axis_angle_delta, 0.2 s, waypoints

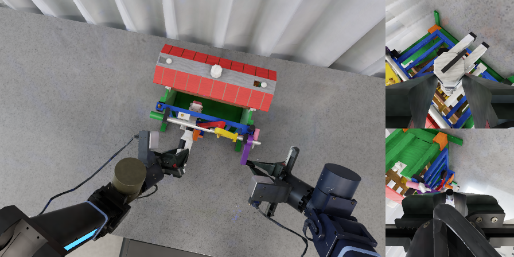R 378 -158 152, 41 67 -62, -87 9 -49, 13. L 383 23 108, 65 -56 -51, 5 70 -71, 32. Camera 311 -16 768, 21 3 -98, 18 -98 1

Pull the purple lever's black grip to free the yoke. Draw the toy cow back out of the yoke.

right position: 0.0 0.0 0.0; gripper: 0.0
left position: 0.4 -0.4 1.3; rotation: -0.60 -0.77 0.22 1.6; gripper: 0.0
